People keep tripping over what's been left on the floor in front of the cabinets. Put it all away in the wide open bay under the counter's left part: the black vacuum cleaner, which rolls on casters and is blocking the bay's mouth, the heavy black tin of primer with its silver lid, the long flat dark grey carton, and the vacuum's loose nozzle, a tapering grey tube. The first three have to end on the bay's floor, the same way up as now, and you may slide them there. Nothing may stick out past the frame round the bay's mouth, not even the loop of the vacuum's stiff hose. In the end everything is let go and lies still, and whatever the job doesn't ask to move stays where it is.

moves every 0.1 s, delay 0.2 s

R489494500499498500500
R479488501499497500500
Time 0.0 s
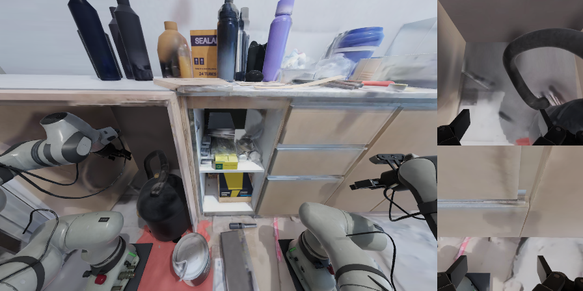C533 R667618343499588547600500503088e598607229 L364616388499587549600499503088e385573239

R470481501498496500500e487495504
R469481500498496500500e483492506
R468481500498496499500
R468482499498496499500
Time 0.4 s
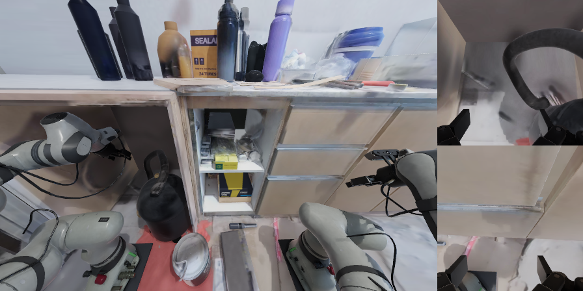C533 R659613343496589545600500508088e597607229 L364616388499587549600499503088e385573239

R466483500498495500500
R466484500498495501500e494495503
R479490501499497500500e489493505
R479493499498497499500
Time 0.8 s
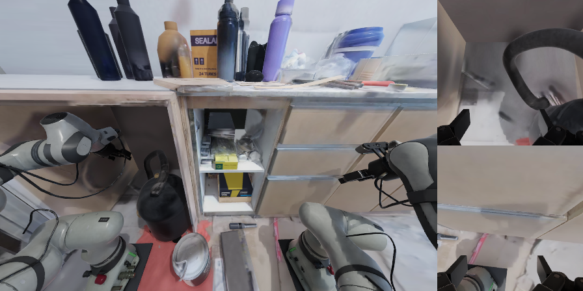C533 R646606343494590543599500515088e593606231 L364616388499587549600499503088e385573239

R472495499497495499500
R461492499497494500500
R476494499499497500500e494501502
R477499498499497500500e490505502
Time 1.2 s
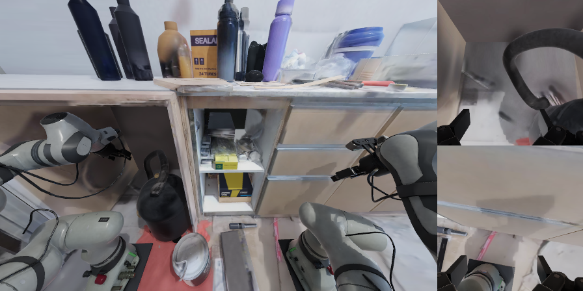C533 R635603343492592539598499521088e590605232 L364616388499587549600499503088e385573239

R471502497498495499500
R461503497497494499500
R476501498499496499500
R478504498499496500500
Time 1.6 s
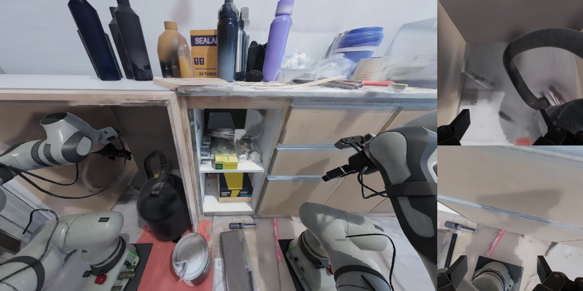C533 R623602343490593537596499527088e589607232 L364616388499587549600499503088e385573239

R472507497498495500500e500509498
R462509496497494499500e499512498
R476506498499497499500
R477506498499497499500
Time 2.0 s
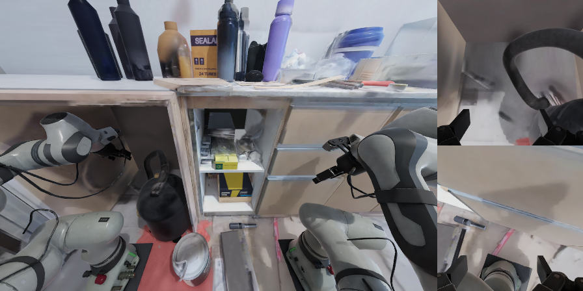C533 R612604341488593533594500534088e590610231 L364616388499587549600499503088e385573239

R472508496498495500500
R463511494497493499500
R477507497499496499500
R479508496499497499500
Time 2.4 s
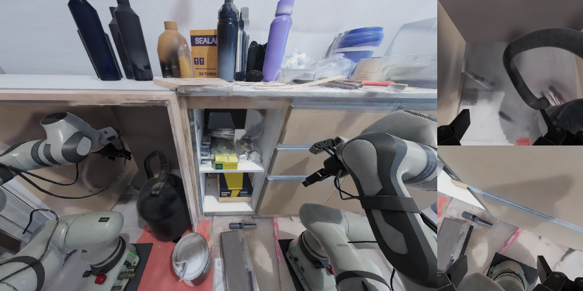C533 R600607340487594530591500541088e589613230 L364616388499587549600499503088e385573239

R473510494498495499500e518507494
R464514492497494499500e524507492
R477509495499497499500
R480509494499497500500
